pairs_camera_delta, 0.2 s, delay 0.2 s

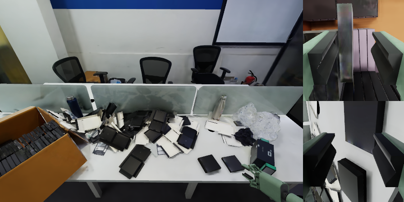R 527 392 737, -15 -1 99, 9 100 2, 38. L -894 212 726, -14 75 65, 58 -46 67, 35. Base. Camera 821, 0 -82 -58

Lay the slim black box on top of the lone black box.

R: position x=+1 y=-2 z=-4 rotation rx=+0.0 ry=+0.0 rz=-0.5 grip=+2 | L: position x=-31 y=-5 z=+5 rotation rx=+0.1 ry=-0.4 rz=-0.1 grip=+1 | base forward=+0 left=+0 turn_left=+0.0
